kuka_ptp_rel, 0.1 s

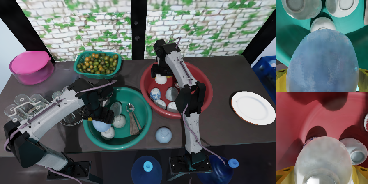R joints 15 130 136 -85 4 14, 461 -200 169, 20 -1 -98, 1 -100 1, 65. L joints -43 89 86 -88 2 -29, 185 129 190, -4 -2 -100, -24 -97 3, 76. Camera -125 -46 865, 57 -1 -82, -4 -100 -1

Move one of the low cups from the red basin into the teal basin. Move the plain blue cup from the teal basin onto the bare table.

R: PTP_REL {A1 3.55, A2 -2.98, A3 -3.32, A4 -0.64, A5 0.75, A6 3.18}
R: GRIP(24.2)
L: PTP_REL {A1 1.48, A2 -5.89, A3 -4.03, A4 0.44, A5 0.57, A6 -7.25}
L: GRIP(34.6)
